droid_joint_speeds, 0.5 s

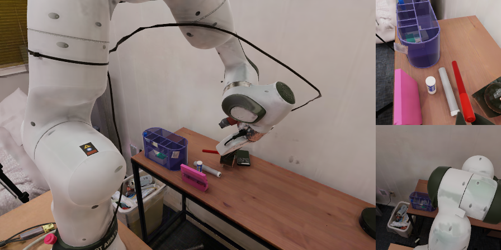R joints -5 12 -13 -135 50 133 -88, 482 -67 123, 9 54 -84, 97 -24 -5, 12. Camera -136 -374 616, 69 54 -48, 62 -79 0

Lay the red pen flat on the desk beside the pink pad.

[-0.37, 0.50, -0.02, 0.38, 0.10, -0.53, -0.65, 1.00]
